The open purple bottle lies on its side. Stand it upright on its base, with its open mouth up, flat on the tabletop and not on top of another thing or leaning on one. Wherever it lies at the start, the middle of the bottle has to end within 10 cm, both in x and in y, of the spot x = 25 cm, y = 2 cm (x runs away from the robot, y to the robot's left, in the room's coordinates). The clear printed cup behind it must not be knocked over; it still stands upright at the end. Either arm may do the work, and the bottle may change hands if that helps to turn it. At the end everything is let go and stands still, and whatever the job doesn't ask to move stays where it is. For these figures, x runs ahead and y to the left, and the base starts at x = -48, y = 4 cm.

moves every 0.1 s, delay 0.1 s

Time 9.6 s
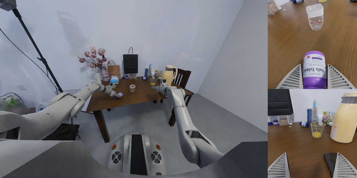C530 R564606436505539592600500495119e546593280 L450639440545570555566515426060e411552312 E500530

L500501500500500500504
hold
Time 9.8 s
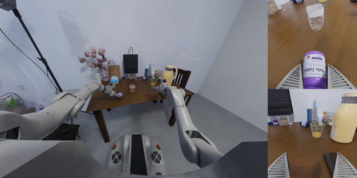C530 R564606436505539592600500495119e546593280 L450639440545570555566516426060e412552312 E500530

hold
L500496499501503504500
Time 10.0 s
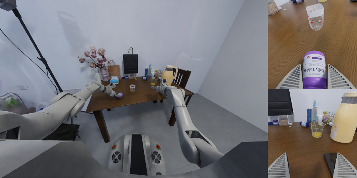C530 R564606436505539592600500495119e546593280 L450639440545570555566515426060e411552312 E500530

L500491499502506508500
L501485500503510511500
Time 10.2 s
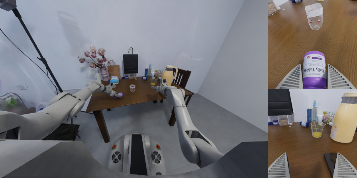C530 R564606436505539592600500495119e546593280 L450638440544572554563519424060e411552312 E500530

L502482501504513513500
L504477505505514514500
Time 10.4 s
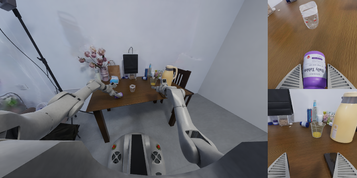C530 R564606436505539592600500495119e546593280 L450637439542575552555525420060e411551312 E500530

L505478505505513514500
L507479505505513514500
